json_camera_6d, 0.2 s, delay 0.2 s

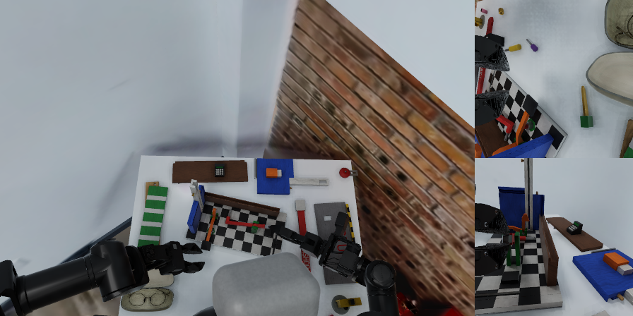R 119 233 1158, -80 -25 54, 39 46 80, 12. L -115 312 1101, 53 23 82, -26 -87 41, 26. Camera 1248, 2 -41 -91
{"right": {"position": [0.119, 0.233, 1.158], "rotation": [0.450, -0.851, 0.272, 0.389, 0.460, 0.798], "gripper": 0.012}, "left": {"position": [-0.115, 0.312, 1.101], "rotation": [-0.806, 0.434, 0.403, -0.264, -0.872, 0.412], "gripper": 0.026}}

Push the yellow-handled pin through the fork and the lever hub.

{"right": {"position": [0.119, 0.233, 1.158], "rotation": [0.451, -0.850, 0.272, 0.387, 0.461, 0.799], "gripper": 0.000}, "left": {"position": [-0.071, 0.345, 1.111], "rotation": [-0.778, 0.430, 0.458, -0.245, -0.879, 0.409], "gripper": 0.027}}
